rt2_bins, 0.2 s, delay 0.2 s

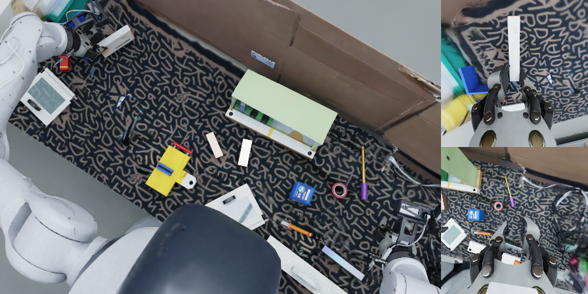R 399 -345 215, 60 16 -79, 26 -97 0, 24. L 420 574 107, 46 -19 -87, -38 -92 -1, 18. Camera 185 14 1272, 14 9 -99, 53 -85 0

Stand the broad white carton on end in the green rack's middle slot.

0 128 128 128 128 128 128 202 117 113 133 100 117 132 255
